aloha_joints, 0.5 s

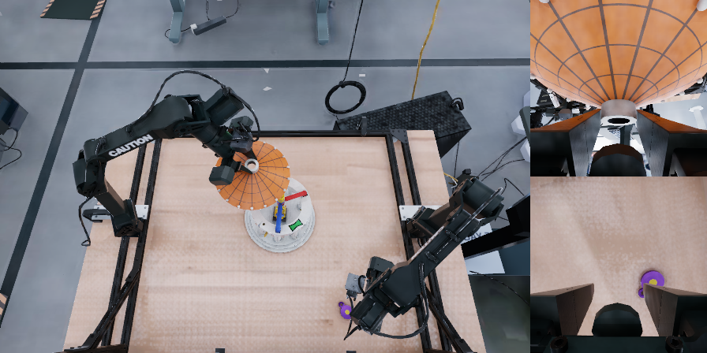R joints 46 95 64 -58 0 67, -205 -263 88, 0 0 -100, -93 36 0, 53. L joints 23 97 106 -67 23 33, 92 60 310, -17 -59 -79, 96 -28 0, 36. Camera -265 1 1040, 41 3 -91, 1 -100 -2
[0.400, 1.695, 1.857, -1.172, 0.401, 0.578, 0.44, 0.795, 1.666, 1.119, -1.020, -0.006, 1.178, 0.67]

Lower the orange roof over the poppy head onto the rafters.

[0.345, 1.769, 1.953, -1.178, 0.393, 0.551, 0.00, 0.795, 1.666, 1.119, -1.020, -0.006, 1.178, 0.67]
